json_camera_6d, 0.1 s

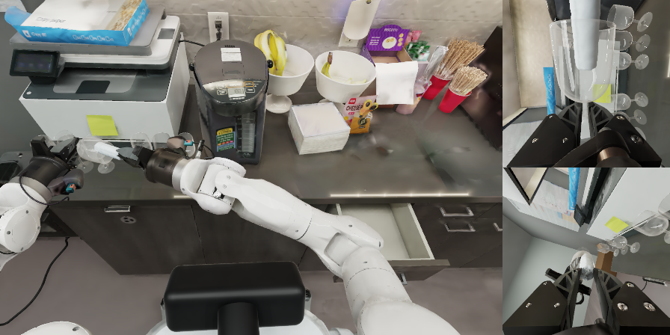R -303 -30 654, -92 -27 29, 18 38 91, 14. L -427 -56 675, 5 -63 77, -3 77 63, 7. Camera 756, 4 -61 -79
{"right": {"position": [-0.303, -0.030, 0.654], "rotation": [0.351, -0.887, 0.300, 0.177, 0.378, 0.909], "gripper": 0.014}, "left": {"position": [-0.427, -0.056, 0.675], "rotation": [0.998, 0.060, -0.021, -0.033, 0.774, 0.632], "gripper": 0.007}}

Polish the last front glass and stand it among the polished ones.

{"right": {"position": [-0.302, -0.032, 0.653], "rotation": [0.354, -0.887, 0.296, 0.179, 0.374, 0.910], "gripper": 0.000}, "left": {"position": [-0.427, -0.056, 0.675], "rotation": [0.998, 0.059, -0.020, -0.033, 0.774, 0.632], "gripper": 0.000}}
